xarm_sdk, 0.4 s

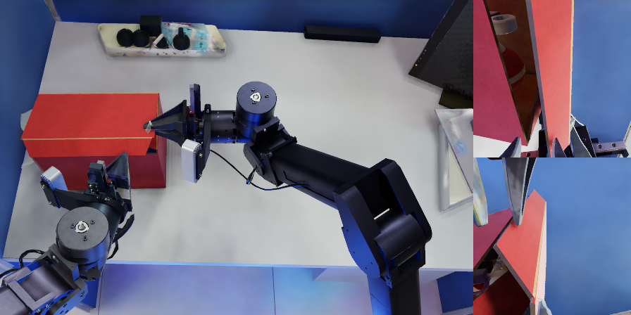R 381 108 195, -2 100 0, 32 1 95, 3. L 313 149 190, 96 -16 -24, 24 -3 97, 22. Camera 6 4 868, 43 -5 -90, -1 -100 5
right.set_servo_cartesian([381.2, 108.0, 195.5, 89.9, -18.7, -178.7])
right.set_gripper_position(25)
left.set_servo_cartesian([312.7, 148.8, 189.6, 104.0, 0.9, 80.5])
left.set_gripper_position(214)

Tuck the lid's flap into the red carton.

right.set_servo_cartesian([381.0, 108.5, 196.1, 89.8, -18.2, -178.9])
right.set_gripper_position(0)
left.set_servo_cartesian([318.9, 148.6, 172.4, 103.6, 0.6, 80.3])
left.set_gripper_position(213)
